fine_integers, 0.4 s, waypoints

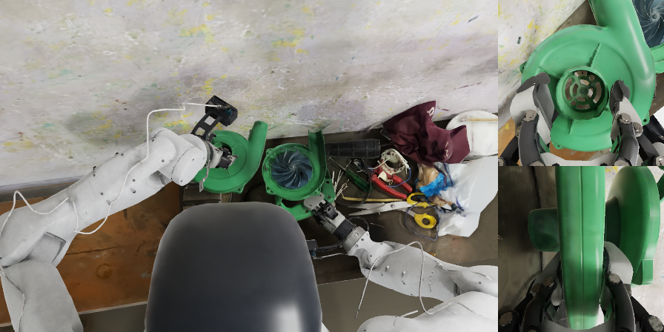R 404 -208 103, 74 67 -5, 6 1 100, 32. L 481 19 296, 41 -34 -85, -62 -78 1, 63. Camera 56 -31 1208, 39 -2 -92, -6 -100 -1
40428,-20767,10257,8200,17770,17116,3232,48127,1871,29609,26915,-9307,7704,6263

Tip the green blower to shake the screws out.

40347,-20775,10374,8136,17734,17158,0,47926,1646,29551,26884,-9372,7677,2143
